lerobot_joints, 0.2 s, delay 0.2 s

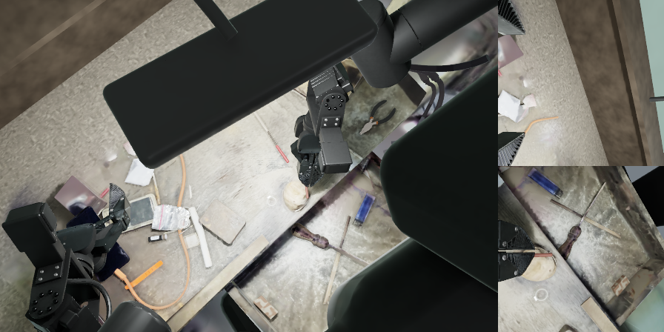R joints -78 -41 117 -114 -3 5 54, 223 -38 73, -36 23 -90, 47 88 3, 4. L joints 21 12 27 -153 -7 71 -48, 377 329 247, 79 -22 -57, -27 -96 -1, 108. Camera 114 169 906, 23 -14 -96, -53 -85 0
{"right_j1.pos": -78.4, "right_j2.pos": -41.3, "right_j3.pos": 116.6, "right_j4.pos": -113.7, "right_j5.pos": -3.2, "right_j6.pos": 4.7, "right_j7.pos": 54.1, "right_grip.pos": 4, "left_j1.pos": 21.2, "left_j2.pos": 12.0, "left_j3.pos": 27.5, "left_j4.pos": -153.3, "left_j5.pos": -6.7, "left_j6.pos": 71.5, "left_j7.pos": -48.4, "left_grip.pos": 100}

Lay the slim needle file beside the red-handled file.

{"right_j1.pos": -77.6, "right_j2.pos": -34.0, "right_j3.pos": 114.5, "right_j4.pos": -89.2, "right_j5.pos": -1.2, "right_j6.pos": -22.8, "right_j7.pos": 61.1, "right_grip.pos": 0, "left_j1.pos": 21.2, "left_j2.pos": 12.0, "left_j3.pos": 27.5, "left_j4.pos": -153.3, "left_j5.pos": -6.7, "left_j6.pos": 71.5, "left_j7.pos": -48.4, "left_grip.pos": 100}
